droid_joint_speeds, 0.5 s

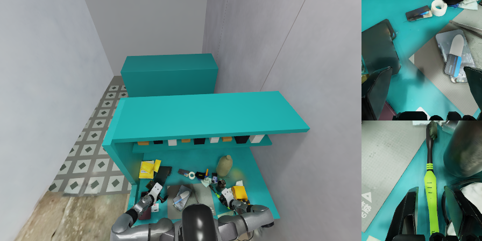R joints -39 -86 98 -8 71 -18 -2, 199 -223 40, 52 35 -78, 55 -84 -1, 29. L joints -63 111 -94 -33 -74 -2 -11, 231 167 152, 52 -52 -68, -70 -71 1, 81. Camera -60 63 1131, 67 -4 -74, -6 -100 -1

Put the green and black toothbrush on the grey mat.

[0.06, 0.22, 0.00, 0.26, 0.01, -0.06, 0.02, 0.65, 0.00, 0.00, 0.00, 0.00, 0.00, 0.00, 0.00, 0.00]
